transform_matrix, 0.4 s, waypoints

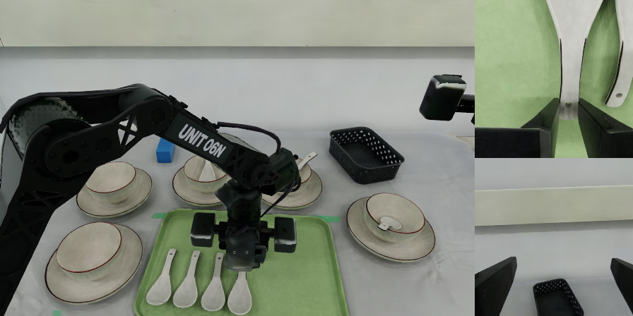R 382 -329 353, 100 -3 -2, -3 -100 -4, 83. L 294 19 34, 12 -1 -99, 7 100 0, 16. Camera -104 24 552, 81 1 -59, 2 -100 0
right matrix: 0.017 -0.034 0.999 0.382 -0.040 -0.999 -0.034 -0.329 0.999 -0.039 -0.018 0.353; gripper: 0.083
left matrix: -0.991 0.066 0.115 0.294 0.065 0.998 -0.008 0.019 -0.116 -0.001 -0.993 0.034; gripper: 0.016

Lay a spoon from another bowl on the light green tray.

right matrix: 0.017 -0.035 0.999 0.382 -0.040 -0.999 -0.034 -0.329 0.999 -0.039 -0.019 0.353
left matrix: -0.992 0.060 0.110 0.296 0.058 0.998 -0.016 0.020 -0.111 -0.010 -0.994 0.022; gripper: 0.032
